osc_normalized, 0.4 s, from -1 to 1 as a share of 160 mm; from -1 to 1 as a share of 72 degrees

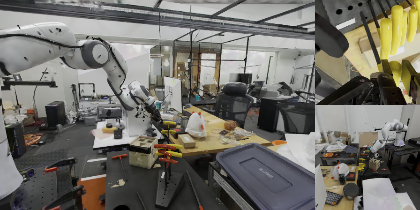R 795 269 222, 54 -23 -81, 64 73 22, 14. Camera 168 -567 562, 56 80 -20, 82 -58 0

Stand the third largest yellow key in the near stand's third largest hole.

[-0.284, -0.147, 0.580, -0.017, 0.024, -0.001, 1.00]
